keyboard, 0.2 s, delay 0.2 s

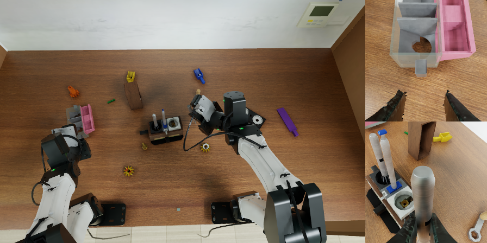R 47 707 364, -70 52 49, 50 -14 85, 12. L -376 807 287, -19 72 67, 96 -1 29, 38. Camera 878, 1 90 43, 100 -2 0

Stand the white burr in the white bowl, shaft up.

R> a18 f6 w4 i2 j4 x12 L> a1 f5 w2 k1
